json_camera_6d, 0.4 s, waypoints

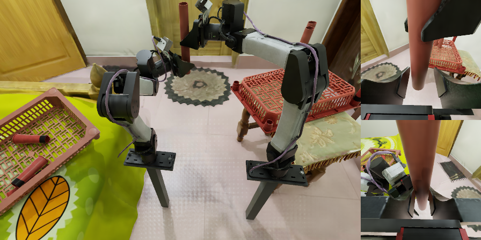R 17 -315 769, -93 -19 32, 36 -71 61, 31. L 31 -251 839, 85 -50 17, 48 60 -64, 61. Camera 720, -7 -68 -73
{"right": {"position": [0.017, -0.315, 0.769], "rotation": [-0.111, -0.678, -0.726, 0.357, -0.709, 0.608], "gripper": 0.031}, "left": {"position": [0.031, -0.251, 0.839], "rotation": [-0.223, -0.621, -0.751, 0.481, 0.600, -0.639], "gripper": 0.061}}

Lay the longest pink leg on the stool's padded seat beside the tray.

{"right": {"position": [0.053, -0.289, 0.773], "rotation": [-0.138, -0.758, -0.638, 0.482, -0.614, 0.625], "gripper": 0.000}, "left": {"position": [-0.017, -0.222, 0.826], "rotation": [-0.224, -0.608, -0.762, 0.479, 0.612, -0.629], "gripper": 0.062}}
